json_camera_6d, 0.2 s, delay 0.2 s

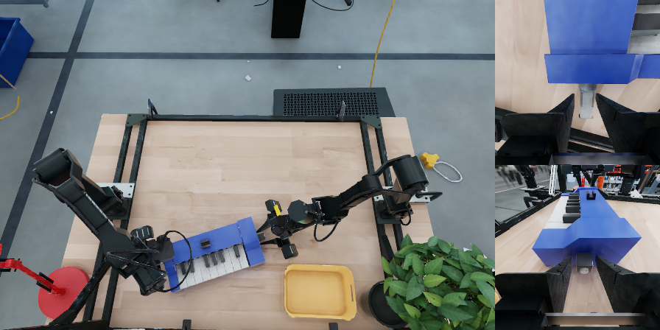R 47 232 962, -82 45 35, -30 -86 40, 36. L -290 300 924, 1 40 92, 31 87 -38, 33. Camera 1013, -2 -42 -91
{"right": {"position": [0.047, 0.232, 0.962], "rotation": [-0.482, -0.228, -0.846, -0.300, -0.864, 0.404], "gripper": 0.036}, "left": {"position": [-0.290, 0.300, 0.924], "rotation": [0.949, -0.293, 0.115, 0.315, 0.870, -0.379], "gripper": 0.033}}

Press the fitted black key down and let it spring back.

{"right": {"position": [0.051, 0.223, 0.946], "rotation": [-0.485, -0.226, -0.845, -0.301, -0.864, 0.404], "gripper": 0.036}, "left": {"position": [-0.290, 0.292, 0.905], "rotation": [0.949, -0.290, 0.119, 0.314, 0.868, -0.384], "gripper": 0.029}}
